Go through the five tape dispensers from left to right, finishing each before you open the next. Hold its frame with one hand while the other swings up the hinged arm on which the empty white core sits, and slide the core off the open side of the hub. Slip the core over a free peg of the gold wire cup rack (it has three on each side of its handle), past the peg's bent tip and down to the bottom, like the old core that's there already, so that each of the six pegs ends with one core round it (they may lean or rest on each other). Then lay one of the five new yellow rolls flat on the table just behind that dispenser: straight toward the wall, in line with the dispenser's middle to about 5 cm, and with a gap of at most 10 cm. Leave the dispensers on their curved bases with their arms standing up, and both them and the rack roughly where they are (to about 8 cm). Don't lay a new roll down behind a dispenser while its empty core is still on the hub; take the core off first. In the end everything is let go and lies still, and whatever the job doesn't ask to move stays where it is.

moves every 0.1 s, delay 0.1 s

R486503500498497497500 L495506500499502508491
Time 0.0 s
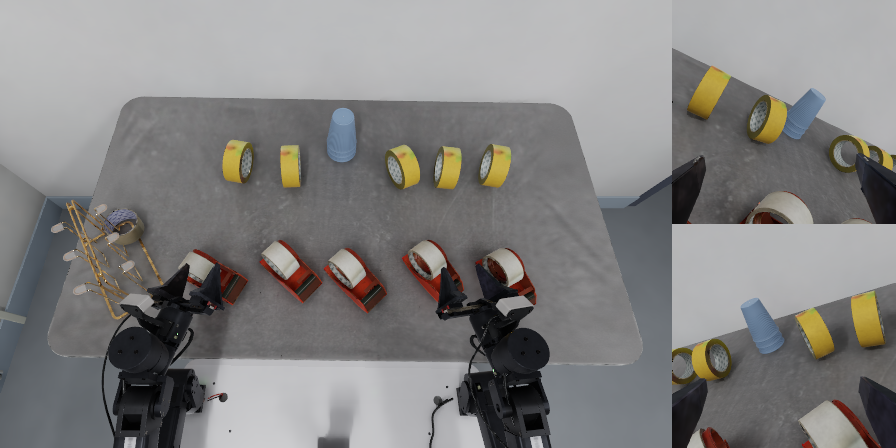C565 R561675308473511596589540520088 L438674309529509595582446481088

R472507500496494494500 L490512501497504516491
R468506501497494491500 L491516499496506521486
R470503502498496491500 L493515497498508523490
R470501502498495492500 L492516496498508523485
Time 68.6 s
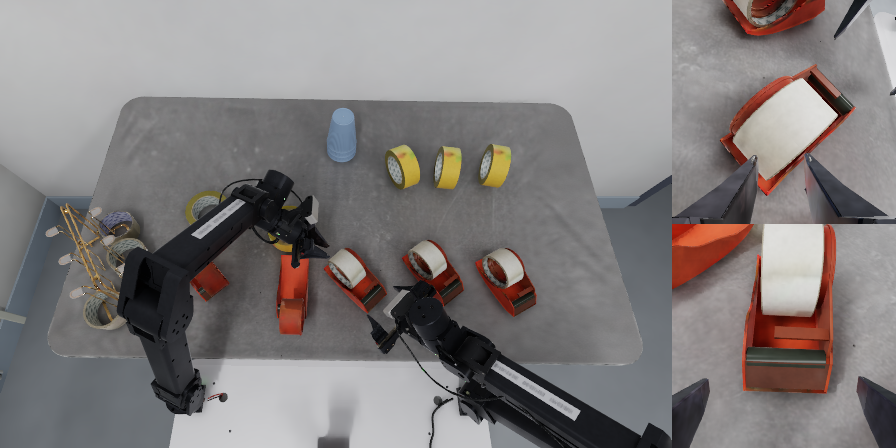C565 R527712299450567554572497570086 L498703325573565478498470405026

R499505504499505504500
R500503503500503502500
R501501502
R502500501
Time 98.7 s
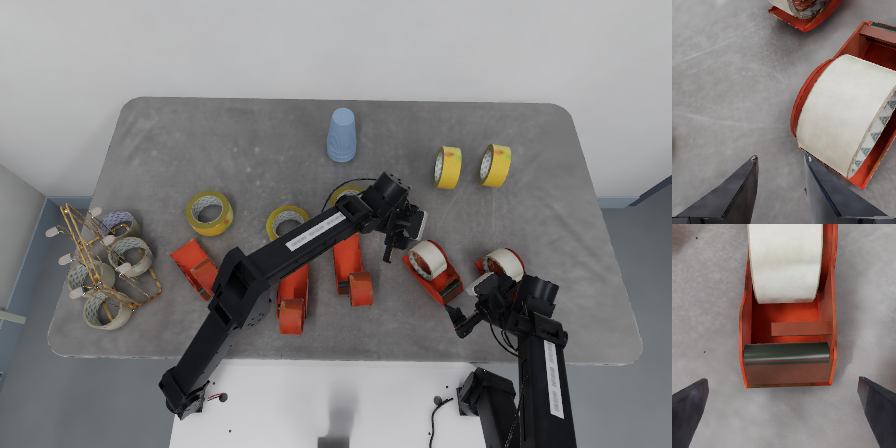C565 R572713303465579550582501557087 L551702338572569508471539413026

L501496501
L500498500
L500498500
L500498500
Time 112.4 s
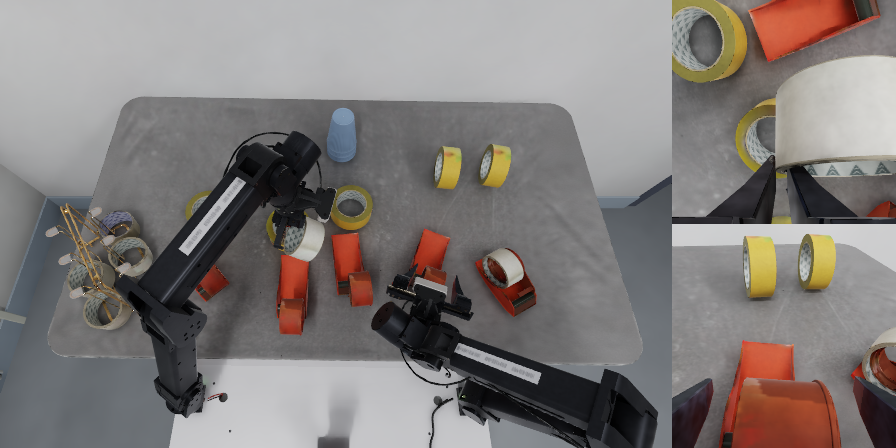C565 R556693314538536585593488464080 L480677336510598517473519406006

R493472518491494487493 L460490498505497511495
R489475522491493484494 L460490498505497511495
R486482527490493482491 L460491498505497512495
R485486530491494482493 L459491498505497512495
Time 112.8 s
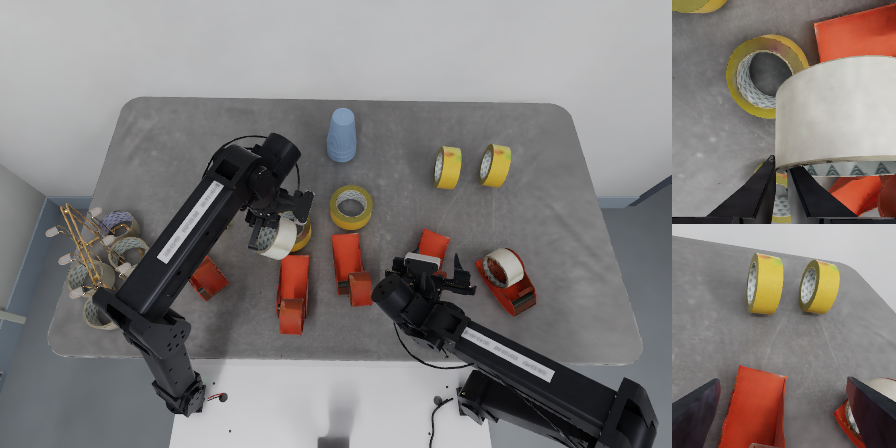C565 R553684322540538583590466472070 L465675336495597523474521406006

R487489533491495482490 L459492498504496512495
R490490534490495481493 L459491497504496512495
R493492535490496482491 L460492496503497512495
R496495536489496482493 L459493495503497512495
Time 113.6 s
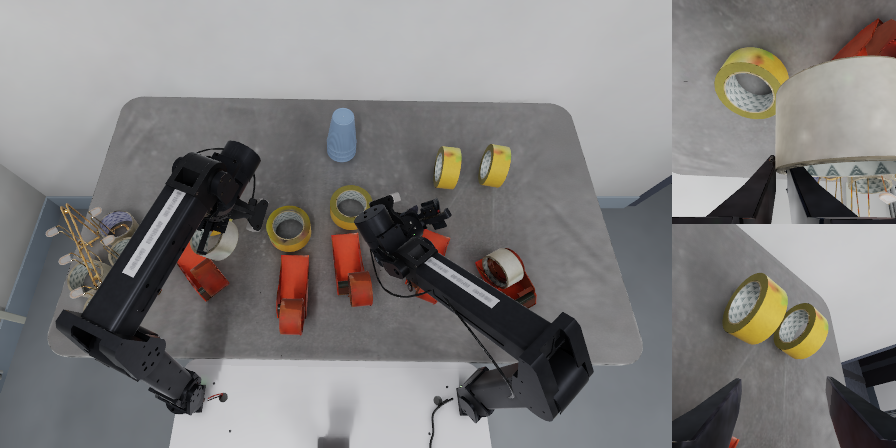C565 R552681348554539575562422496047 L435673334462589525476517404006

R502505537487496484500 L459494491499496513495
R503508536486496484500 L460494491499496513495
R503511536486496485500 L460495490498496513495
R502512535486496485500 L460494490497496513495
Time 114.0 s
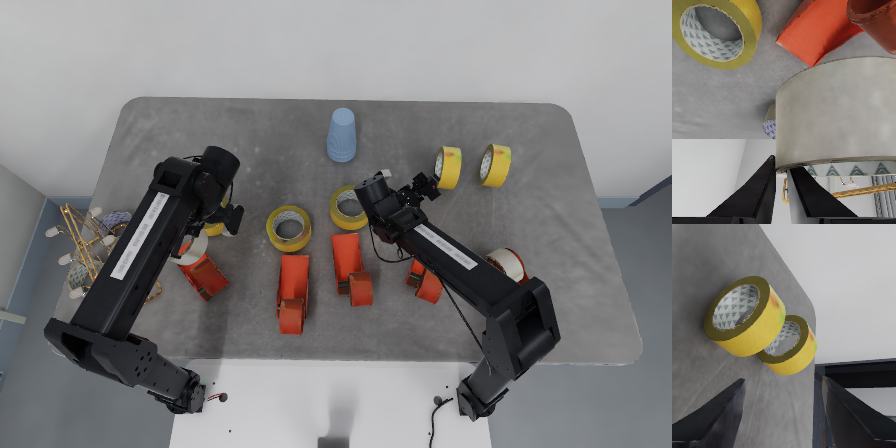C565 R554683362560540569544411513045 L420672331446582520479510403006

R502515534485497485500 L461493491497495513495
R503516534485497485500 L461493491496494513495
R506518532485499485500 L460493490496494514495
R508519531485501485500 L460494489495494514495
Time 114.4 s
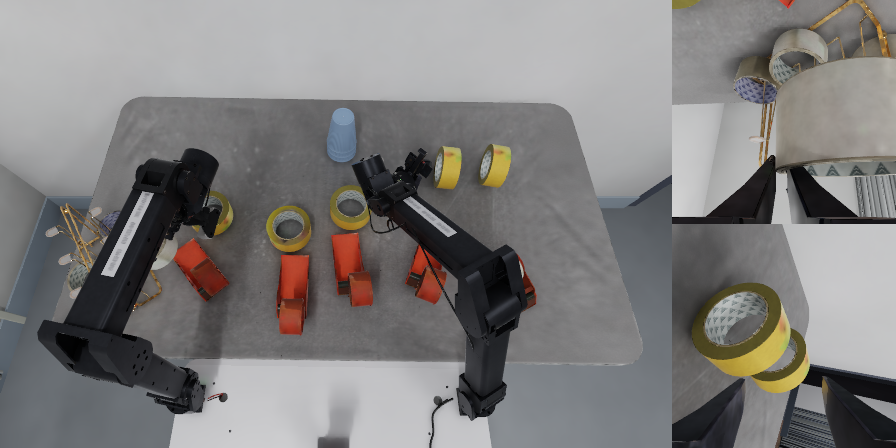C565 R556690375566540563526409531045 L405672329432573511486502401006

R510519529485503485500 L460493490494494514495
R511519526487504485500 L463493492495495513495
R508513516491503490500 L476494494497497509495
R508511512493503492500 L489494496499499504495
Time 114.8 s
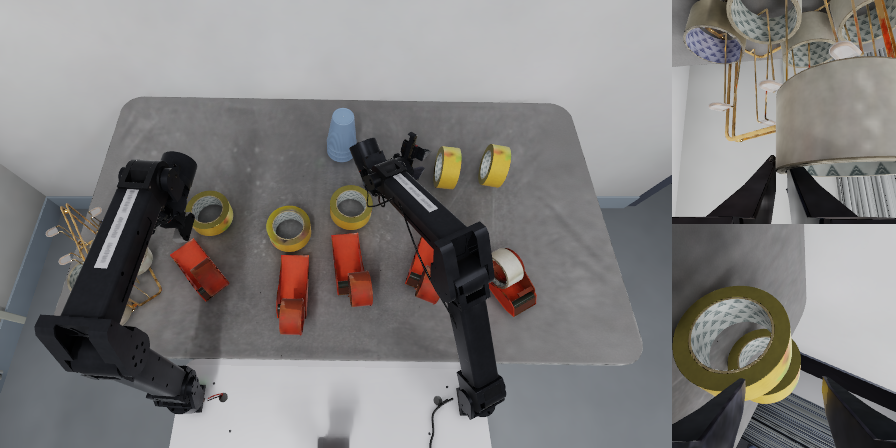C565 R559697385576538553511412546045 L392671326422562501493494400006

R508508513495503493500 L497495497
R509511513495504493500 L498496497
R507509510496503495500 L498496497
R506507506498501497500 L498495498
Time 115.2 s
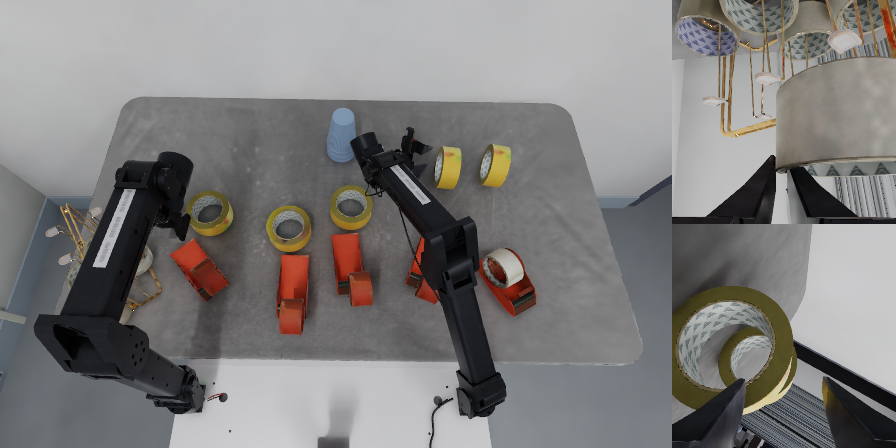C565 R562699390581535548506414551045 L392671326422562501493494400006

R506505505 L498495497
R507505506 L499496498
R507503506 L499497498
R506503506
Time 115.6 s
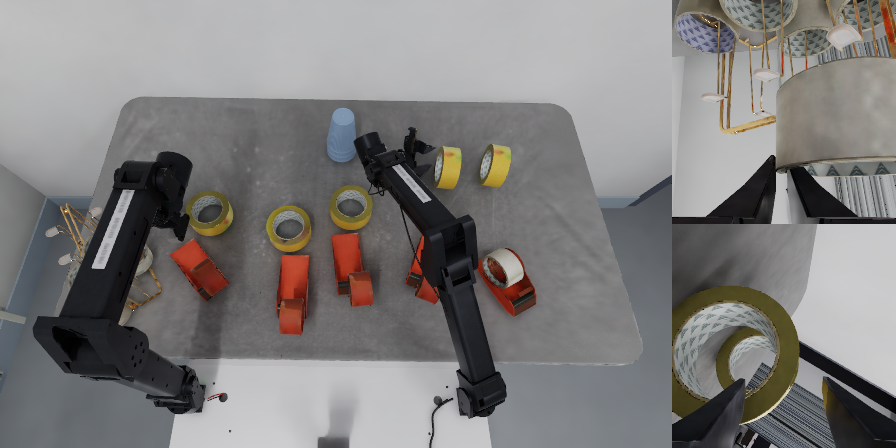C565 R565701391581534547505415552045 L391670326421562501493494400006

R505503506501500501500
R503502505
R500502503
R499503503
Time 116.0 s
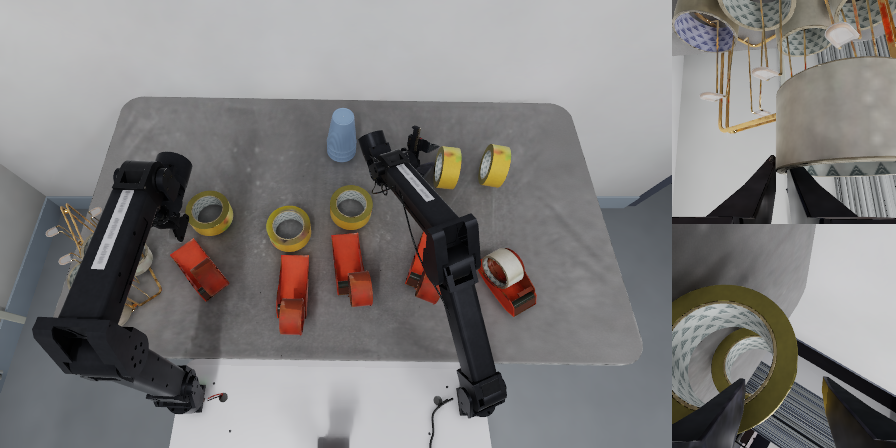C565 R567701392582533547505415552045 L391670326421561501493494400006

R498503502
R498503502
R498503502
R499503502
R499502501
R499502501
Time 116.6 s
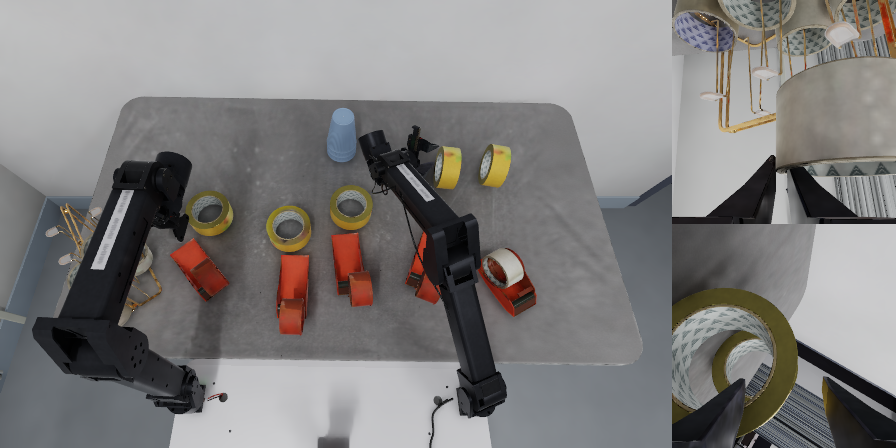C565 R566701392581534548505414552045 L391670326421561501493494400006

hold
hold
hold
hold
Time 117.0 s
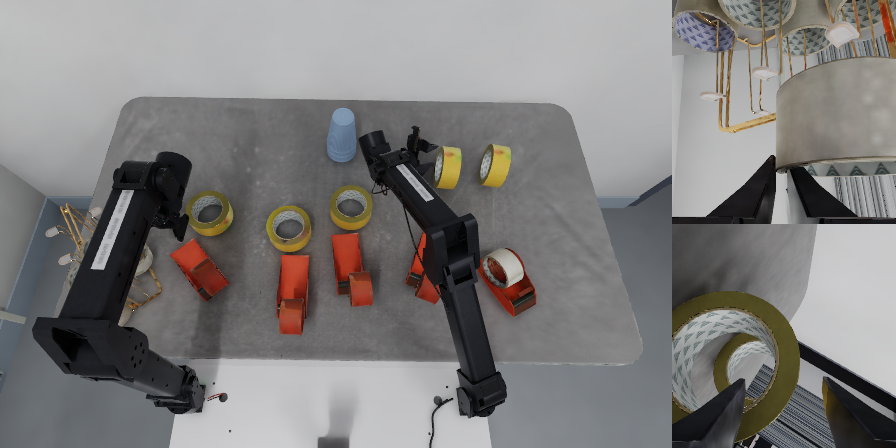C565 R566702392581534548506414551045 L391670326421561501493494400006

R510504509500502500500 L502509499499499503495
R520510517499503500500 L504519498499499505495
R526513516498503499500 L503527499501497503495
R524511512 L500529502504495501495
R514505510500499500460 L498531501506492500495
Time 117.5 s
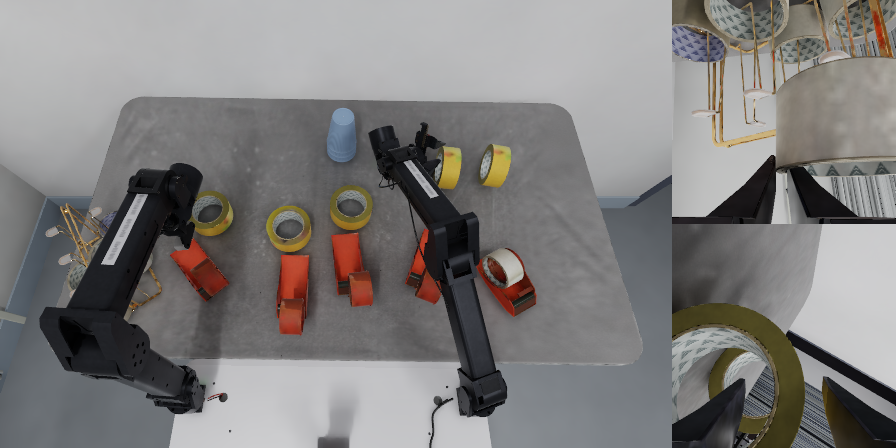C565 R575706398583534544508415552045 L392678325419558498496492400006

R509503508500499500460 L498533500507490499495
R505502504499499500471 L497534497509488499495
R502503502499499500480 L497534496510487498495
R501502501500500500480 L497533496509487498495
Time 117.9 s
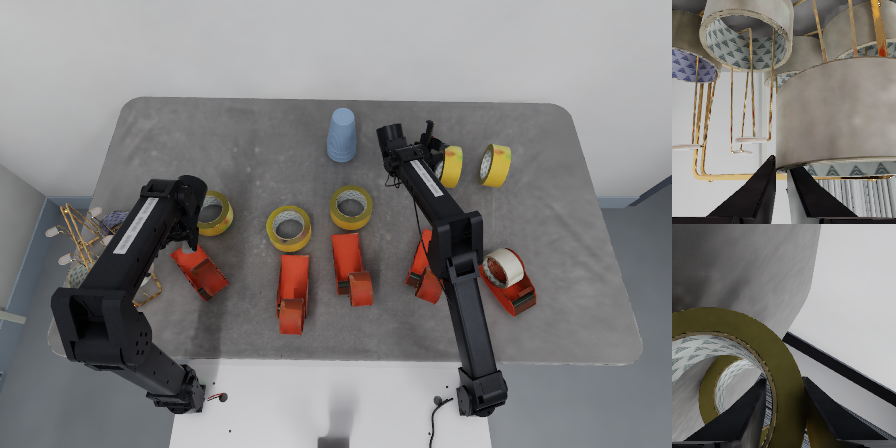C565 R577706400583534545507415552020 L390690323419558492510500400006

R501502500500500500480 L497532497508488498495
R496489500 L498532497508488498495
R491475501 L498531497508489498495
R490472499503500505490 L497531497507490498495
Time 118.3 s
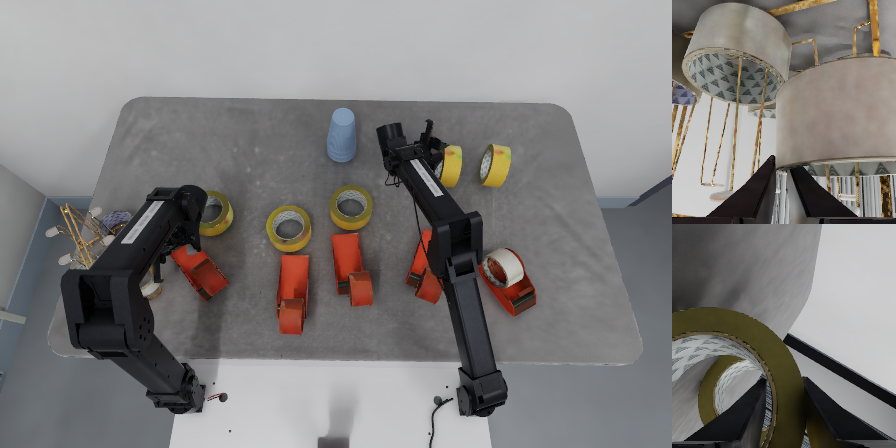C565 R575703401582535545508415552020 L388701321421560486524508403006

R493477497507501510490 L497530497507490498495
R497486495508502516490 L498526498506492498514
R500484493510503518490 L500523498504495498506
R502484490511505519490 L501515497502497498505
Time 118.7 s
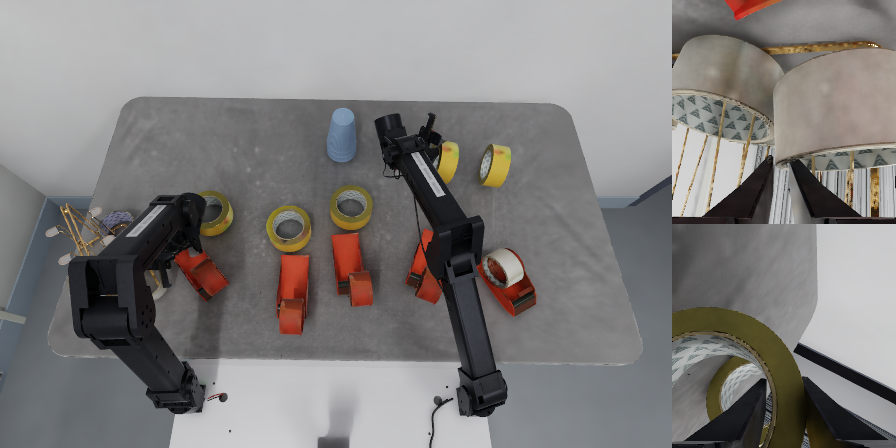C565 R572700399574547548524415546020 L387710320423562482533514406014

R503487488510506519490 L503509496
R502492486509506519490 L503505497501499499506
R501494485509507519490 L503504499501499499505
R501494485509507520490 L512492502
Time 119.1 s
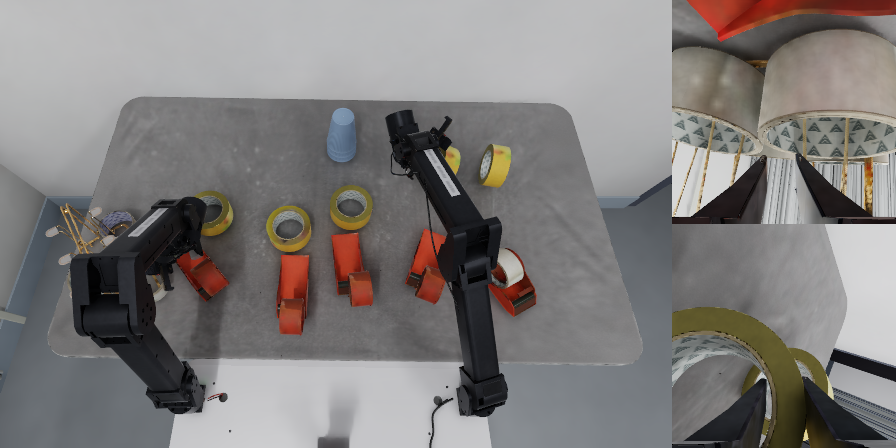C565 R573699394565560547548420536020 L387711319424562481534513407018

R501495485510507520490 L521481505
R501495485510507520490 L525474504501500495500
R501496486511506520490 L524473502502500492500
R500498486511506520490 L524474502504500488500
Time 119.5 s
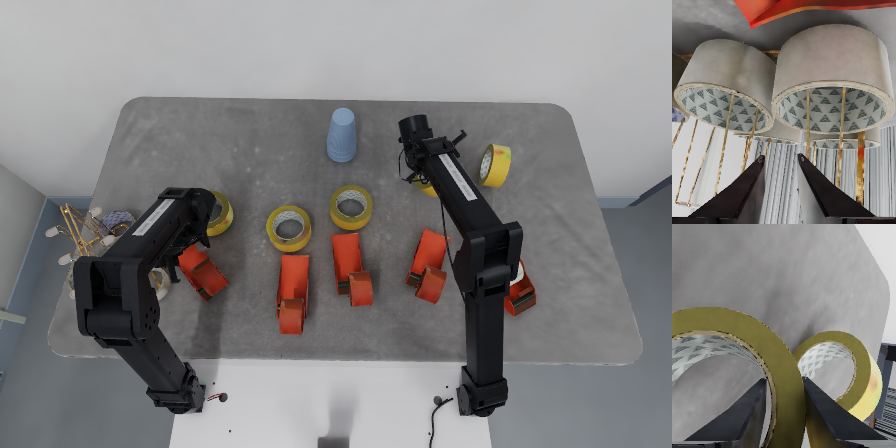C565 R573701386551571548570433525020 L394701322426565485533515407018

R500498488511506520490 L526476503505501485500
R499498489511506521490 L530479502506502485500
R499499489511506521490 L534482500507502485500
R499499490511506520490 L537488497508502486500
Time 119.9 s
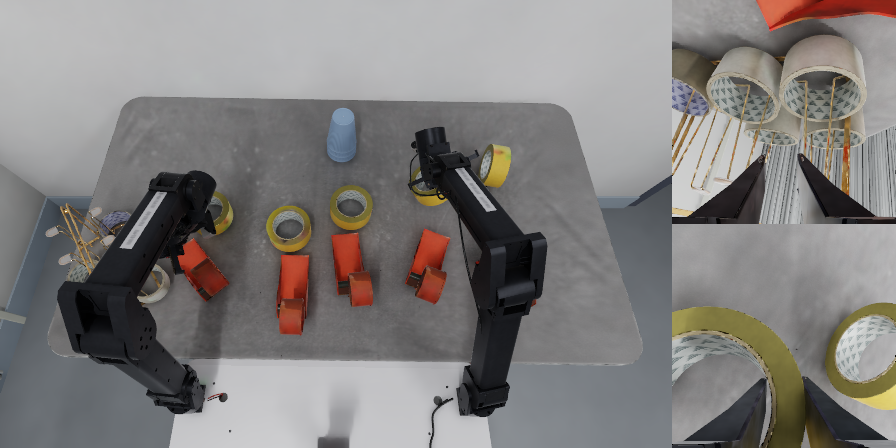C565 R573705379536578551587452513020 L405691324438578493533518407018

R499500492511505520490 L538490496509501487500
R498500494511505521490 L540493496509501488500
R498499495511506521490 L540494495509501489500
R498499498511506521490 L540495494508500489500
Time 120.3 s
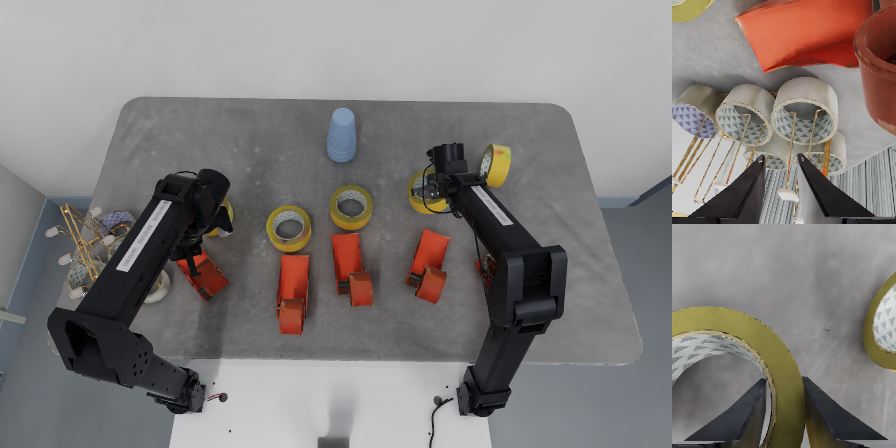C565 R573709374519581556597476502020 L419687322449586505532525409018

R498499501512505521490 L540495494508500489500
R498507504511504516490 L540496494508501489500
R498513506509503512490 L541496495508501488500
R497515506507501507490 L541498495507501488500
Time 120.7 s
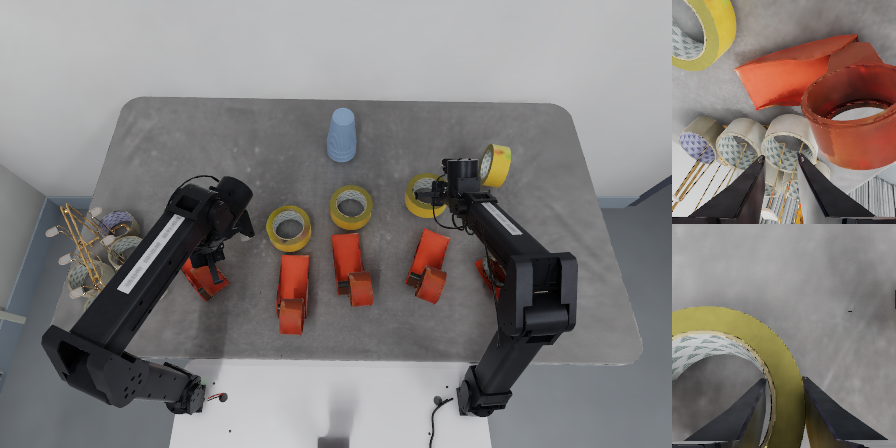C565 R572715372506578562600497494020 L433684320460590515532530410018

R499515506505500503490 L541498496507501488500
R499509506504500501520 L542498496507501488500
R500504506504500500519 L542499496507502487500
R501503502502500499515 L542499496507502487505
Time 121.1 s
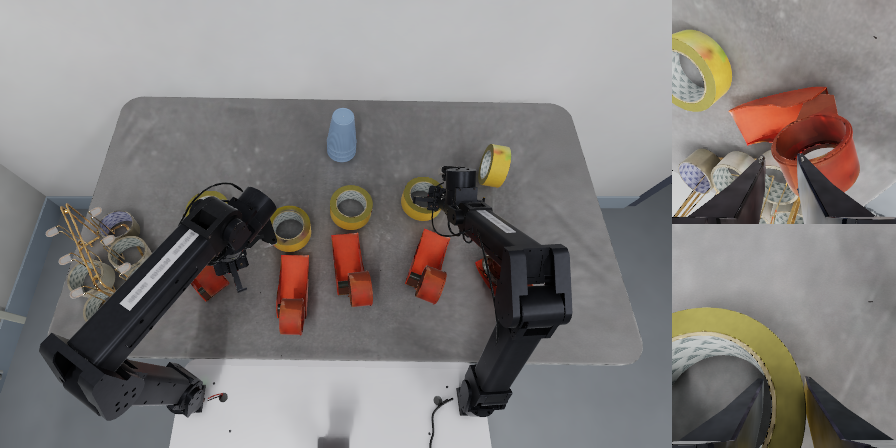C565 R572721374504576564600500494037 L447683317471593524532533411018

L542500495506502487505
R501498501 L543501494505501487500
R501498501 L543501494505501487500
R500486493 L543500495504501487500
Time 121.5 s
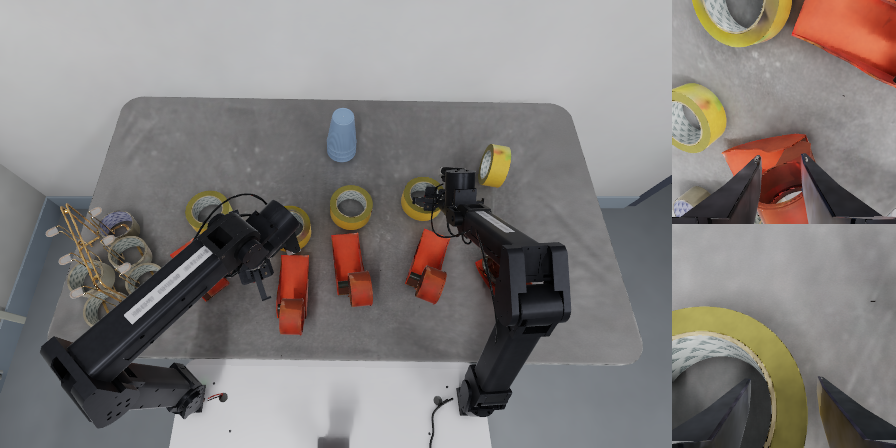C565 R572722374504576565600500494038 L462683315485594532533535412022

R500473486 L543500495504501487500
R502466480500498500500 L543501495503501487500
R504470477499496501500 L544501495503501487500
R509479472496491503508 L544500495502501487500
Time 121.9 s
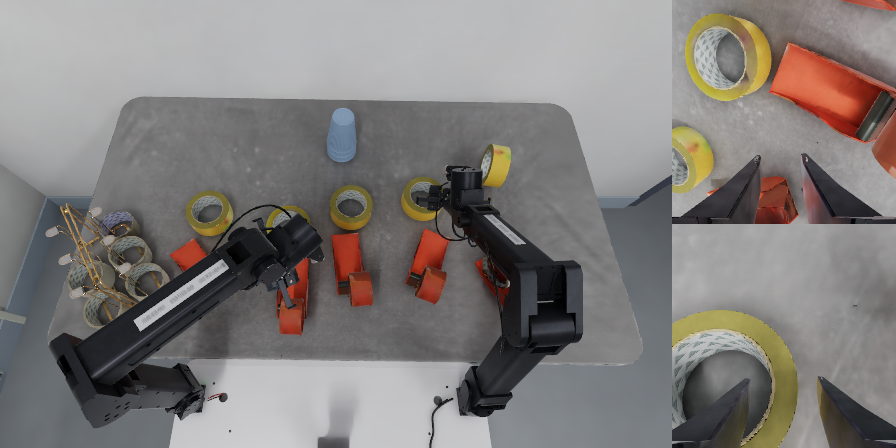C565 R573711368503576565600501495038 L476683312498593536534534413022

R513484470495487505508 L545500494501501487500
R517489468494485505509 L545500494501501487500
R516492468494485505506 L545500494501500486500
R517495468495485505511 L545500494500500486500
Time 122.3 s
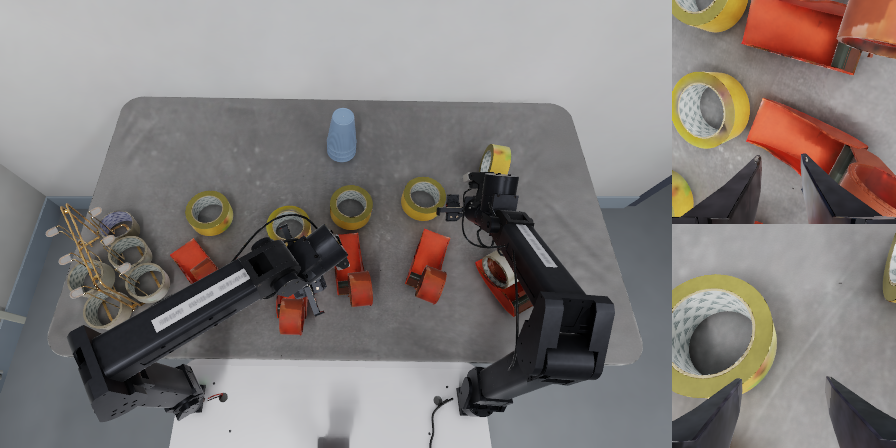C565 R580706356488580559599508509051 L491683309510592537536531412022

R518496467496485505508 L545500494500500486500
R518496468497485505500 L545500494499500487500
R517496469498486505508 L545499494499500487500
R518496470499486505508 L545499493499500487500
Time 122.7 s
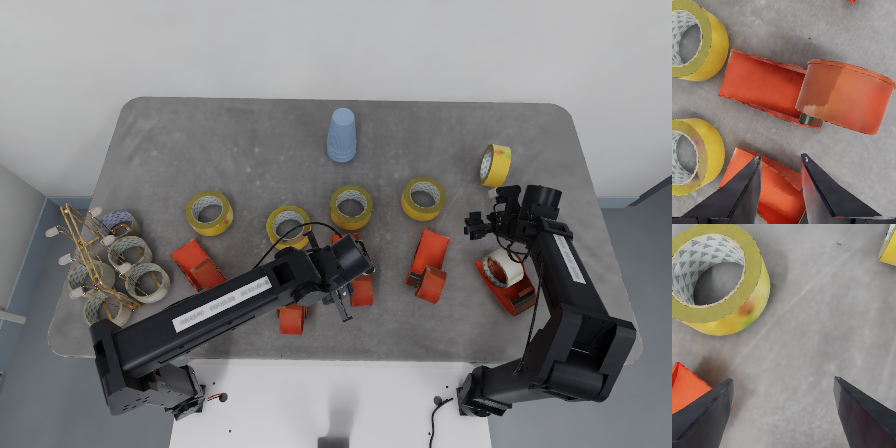C565 R589705343472581552595517525063 L507683307524590537540526412022

R518494471500487505500 L545499493498500487500
R518493471502488506508 L545499493498500487505
R518495471502489506508 L545499493497499487505
R518495472503489506505 L545499492497500487500
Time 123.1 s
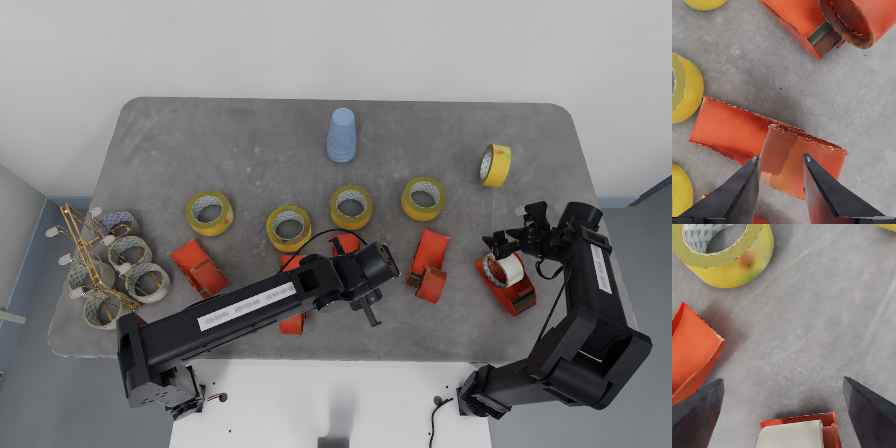C565 R598704334462579549591522534072 L520684304534587535542520411027

R517495471505489507509 L545499492497500488500
R517495470507490507509 L546499491497500488500
R516495471507491507500 L545499491496500488500
R514496471509492506506 L544499491496500488500
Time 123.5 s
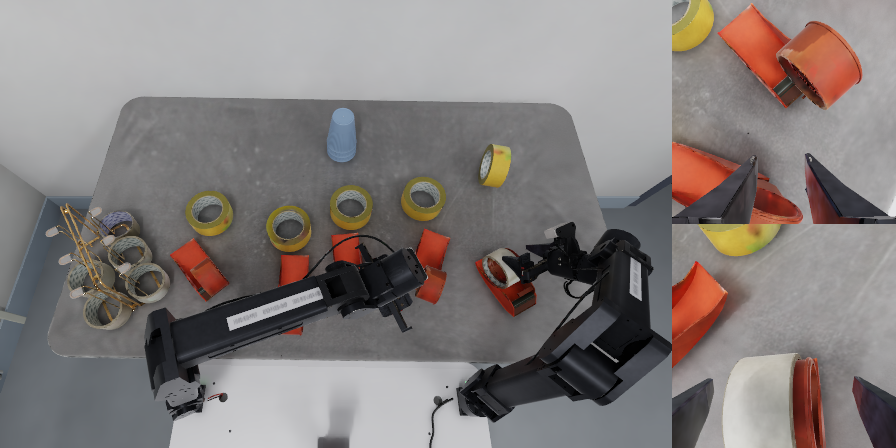C565 R607704323452573549586527544081 L535684301544584533543512411027

R513497470510493505505 L544498492496500488500
R511500469512494504500 L544499491496500488500
R510502469513495504500 L544500491495500488500
R507505469514496503500 L545500491495500488500
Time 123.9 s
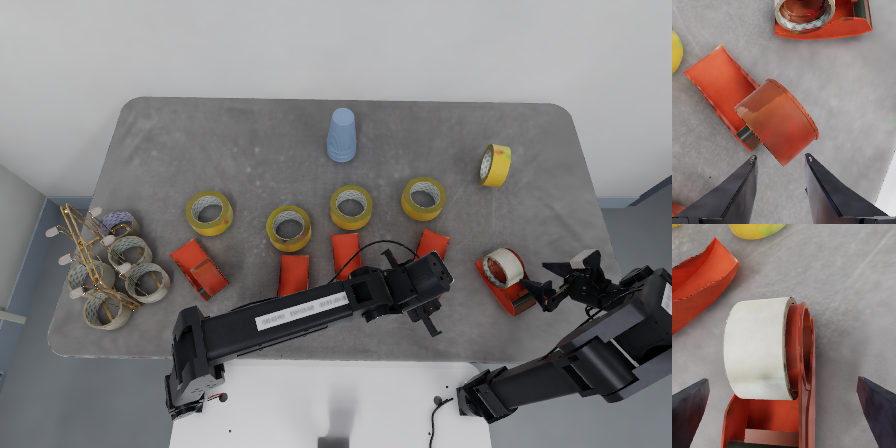C565 R614706310447565555582524552086 L549684299553579529545503411027

R504507469514498502500 L545500491495501488500
R503509470514500500500 L544500491495501488500
R502510470514502499500 L544501492494501488500
R502511472515505497500 L544502492494500488500
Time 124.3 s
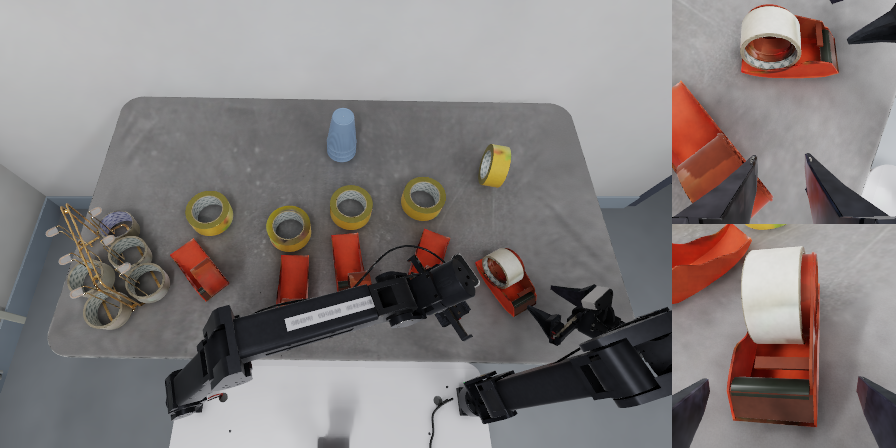C565 R617711298448556565583515554086 L564685296563574525544493410027

R502511474516507496500 L544502492494500488500
R499508491513507496500 L544503492493501488500
R495505505509506497500 L544504493493501487500
R496499509505504499500 L543507493493500487500
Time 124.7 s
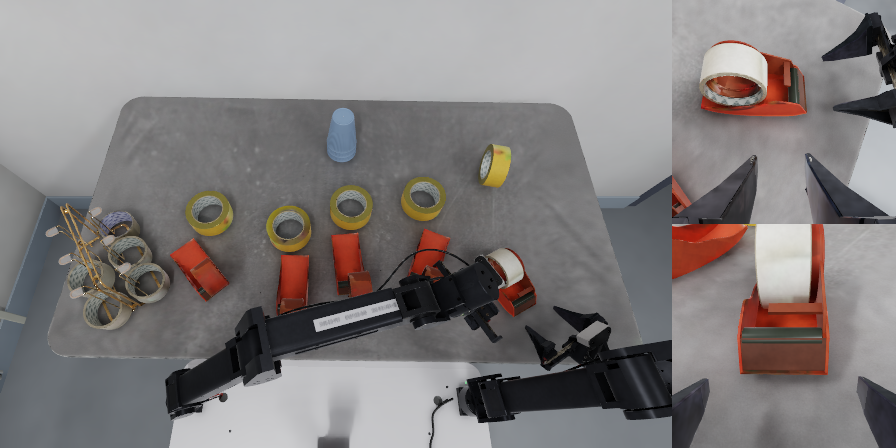C565 R616717292457548576587503548086 L579686295572567520543481412027

R499496505503502500500 L543508492493500486500
R498494503 L540513491492499485500
R497494502 L536516492493498485500
R497494502501501503500 L525511494495499489500
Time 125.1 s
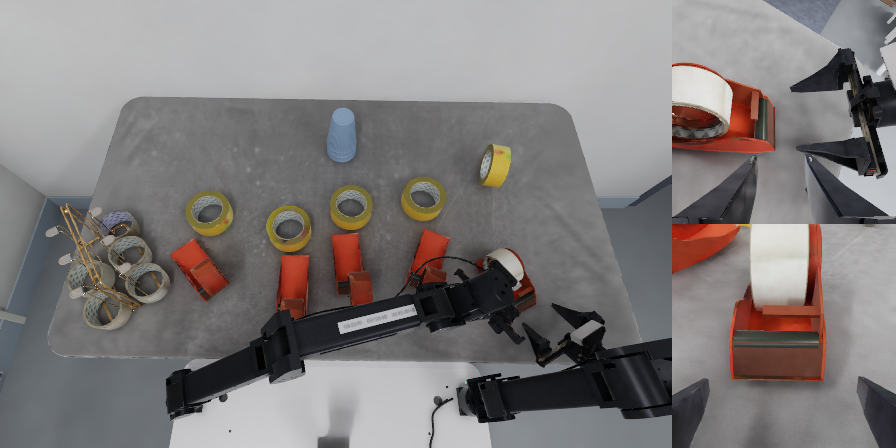C565 R617717293458548577588500547086 L592691293581557518541468415027

R497494502501501503500 L516513493496498490500
R497496501 L512515493497497490500
R498497500 L512514492498497490500
R498499500 L511505494498497491500
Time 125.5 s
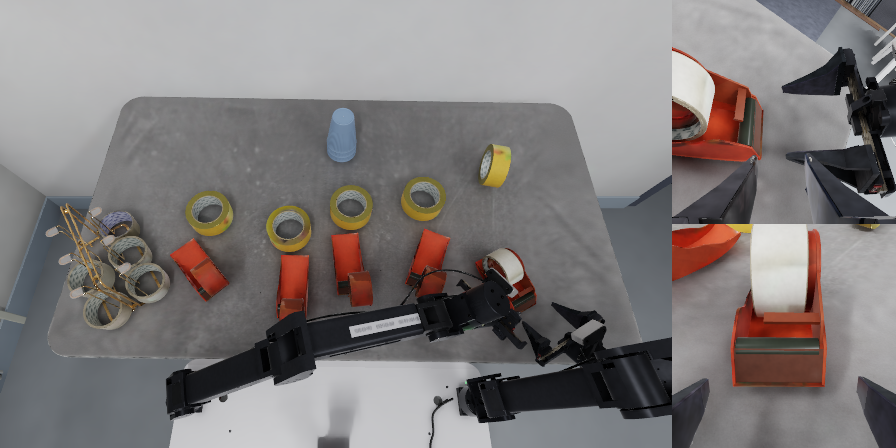C565 R616716294458547578588502547086 L596699290584551518541462417027

L508499497499498492500
L506502499499499494500
L504505500499499496500
L504504501499499496500
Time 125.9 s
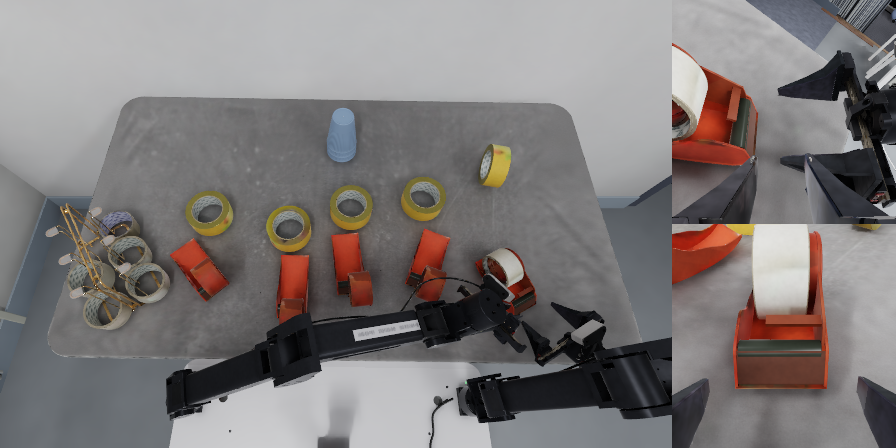C565 R616716294458546578588502547086 L597701290586547519541459419027

L504506501499499496500
L504507502500499496500
L503508502500499497500
L503507501
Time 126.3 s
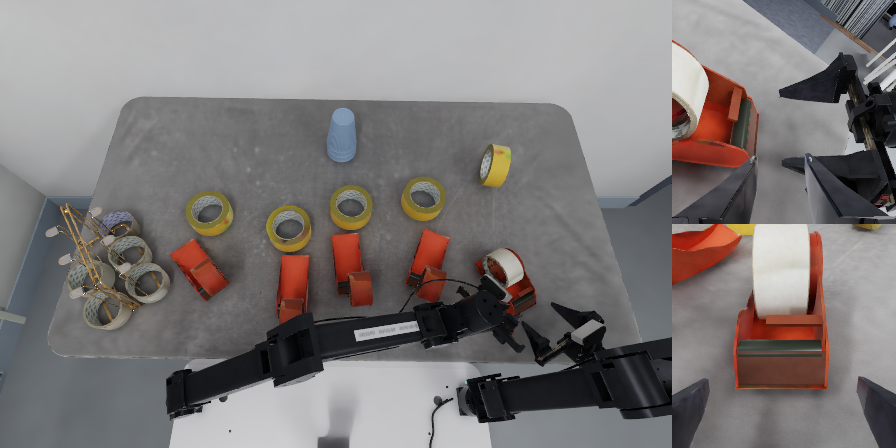C565 R616716293458546578588502547086 L597702291587545520541458419027

L503505500
L503504500
L503504500
L503504500
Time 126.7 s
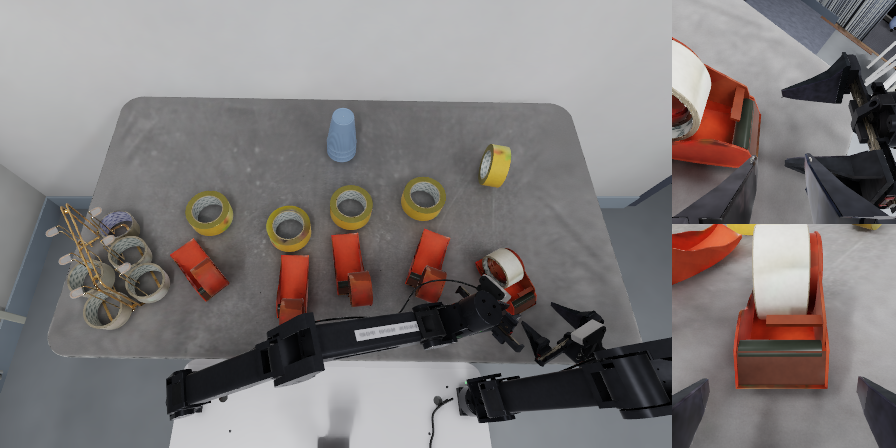C565 R616716293458546578588502547086 L597703291587545521541458419027

L502503500
hold
hold
hold
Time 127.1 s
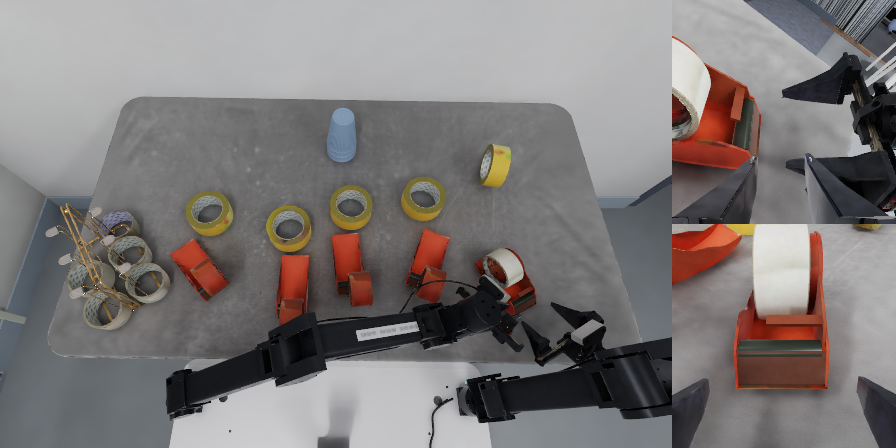C565 R616716293458546578588502547086 L598703291587544521541457419027

hold
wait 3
R495506509500501500500
R490513518500502500500
R491515519
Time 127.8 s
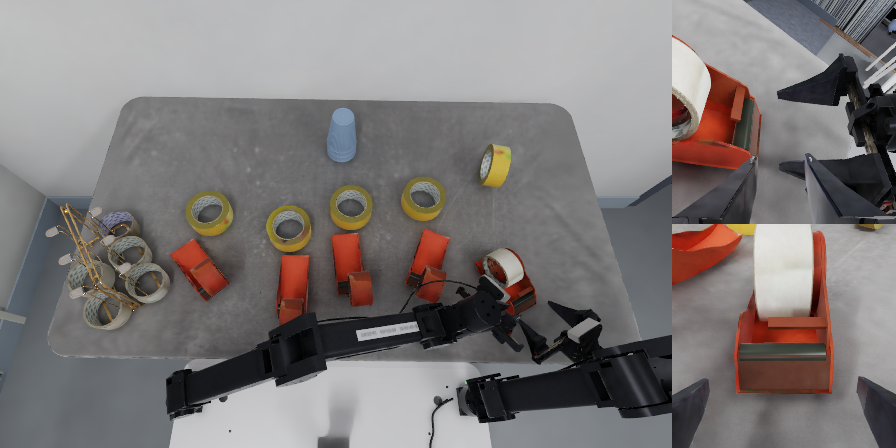C565 R613718297458546578589503546086 L598703291587544521541457419027

R495512517
R497508512
R499506509
R501503505501501499468
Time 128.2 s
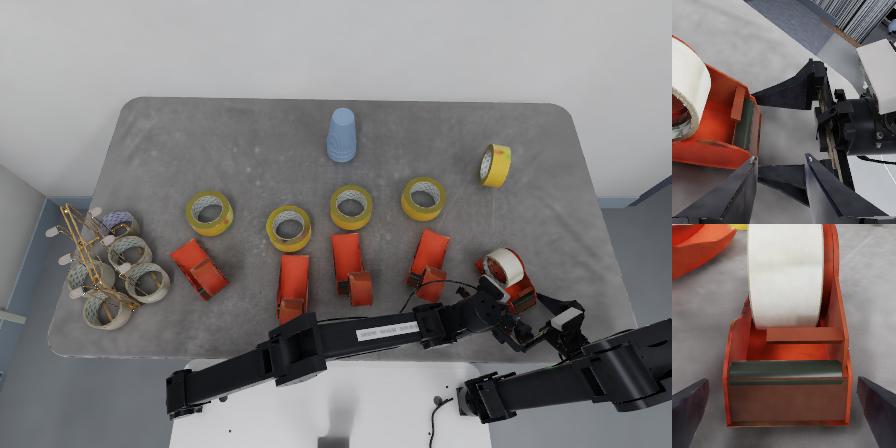C565 R611722301459547578589503545086 L598703291587544521541457419027

R501501503501501499468
R501500501500501499482
R501500501500500500486
R501500501500500500486
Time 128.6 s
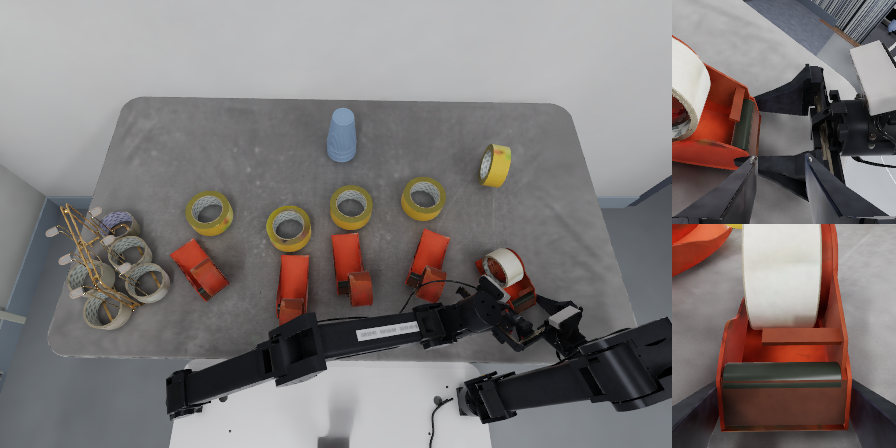C565 R611722302460547579590502544069 L598703291587544521541457419027

R501500501500500500486
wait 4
R500499492
R500498484
R499499478
R498499477
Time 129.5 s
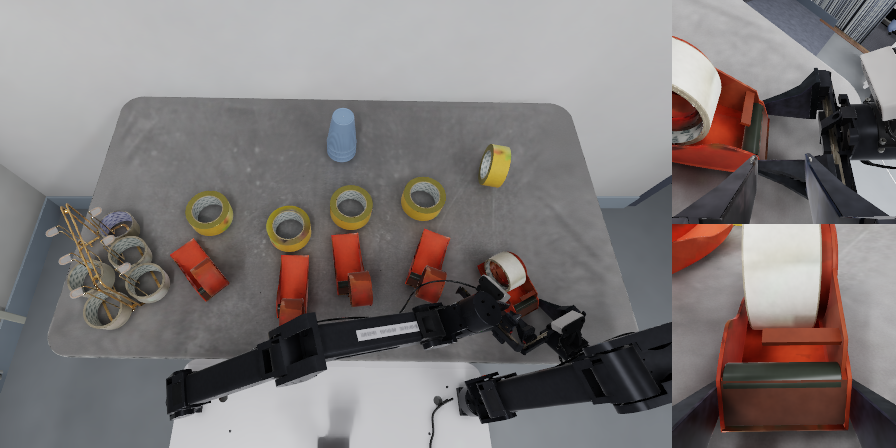C565 R612722297461547579590502544069 L598703291587544521541457419027

R497500478501498500490
R497501480
R496501489
R496500495
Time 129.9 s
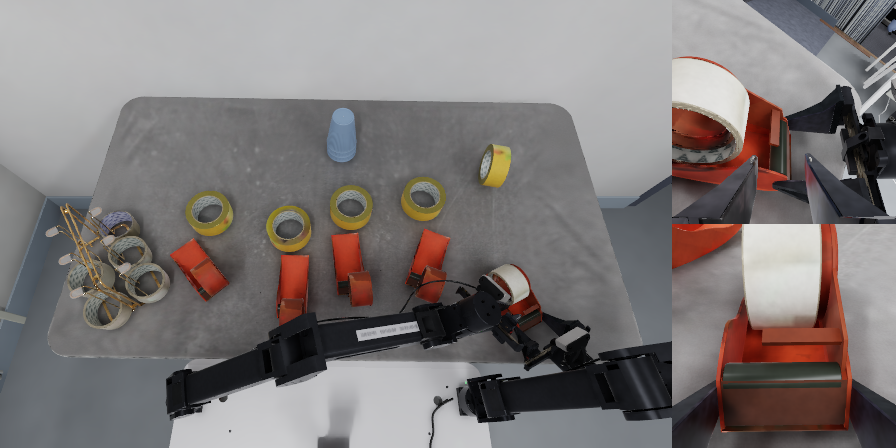C565 R612722291460546579590501544069 L598703291587544521541457419027

R497500498499499500519
R497500498499499501519
R497500498499499501513
R497500498
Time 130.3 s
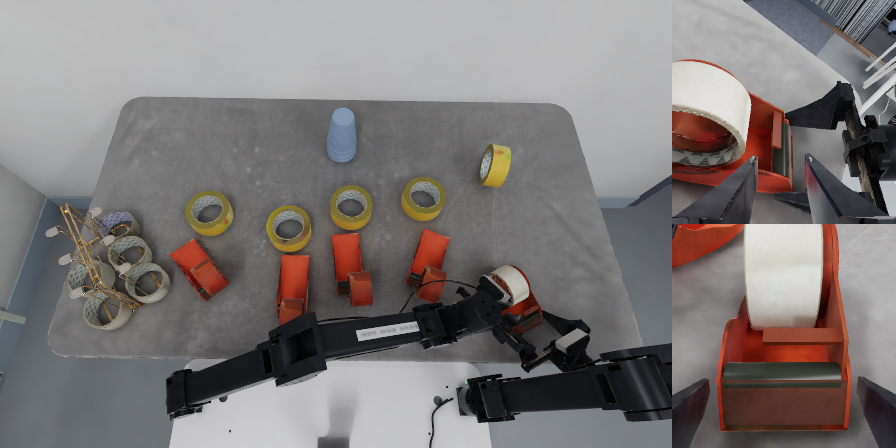C565 R611722291460546579590501545086 L598703291587544521541457420027

R498501498
R499501499
hold
R499501499504500502500 L496504503
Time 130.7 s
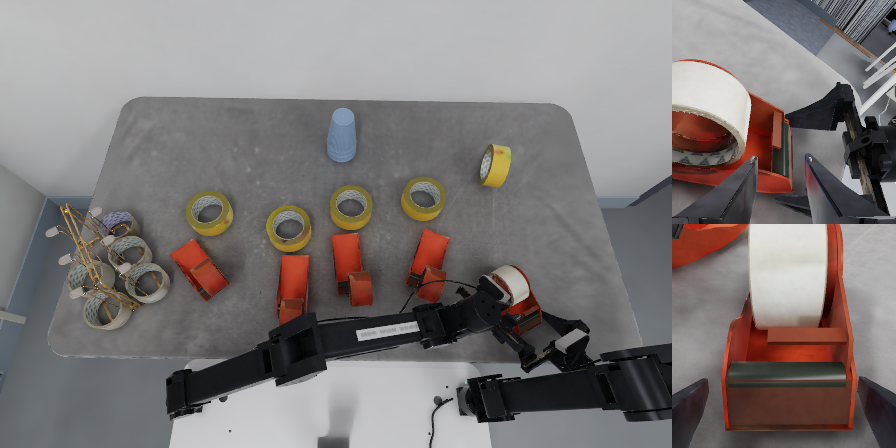C565 R611722290459546579589502545086 L598703291587544521541457420027

R500501499507500504500 L493507507
R501499500509500504500 L491507509
R501498501507500502500 L495497506
R501498501506501501500 L497494503
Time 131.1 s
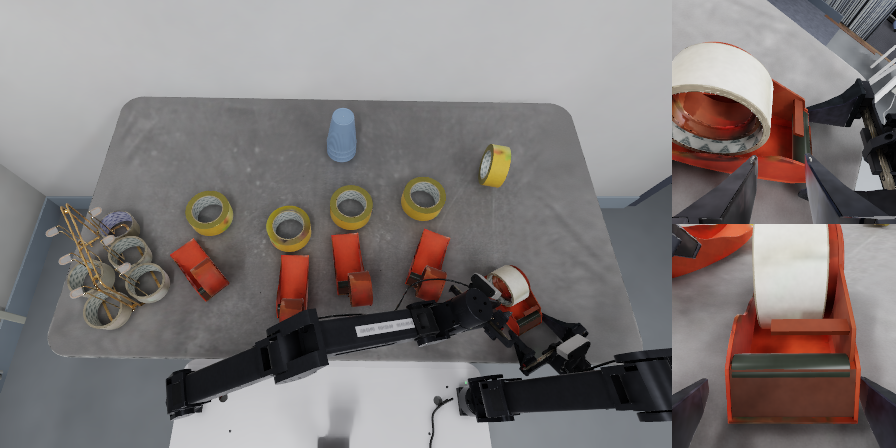C565 R611723290457538582589503546086 L595708294586545521542457420027

R501498501505501502500 L497497502
R501499501505501502500 L496500504
R501499501506501502500 L495500504
R501499500506501503500 L495499504
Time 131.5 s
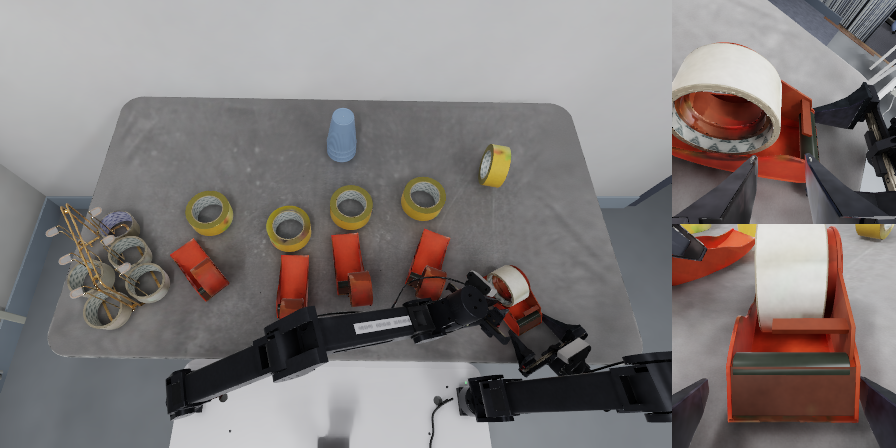C565 R611723290456532584589502546086 L593709295587545521542457420027

R501498500505501503500 L496497503
R501498501503500501467 L498496502
R501498501502500500467 L500495500
R500499501501501501481 L500495499
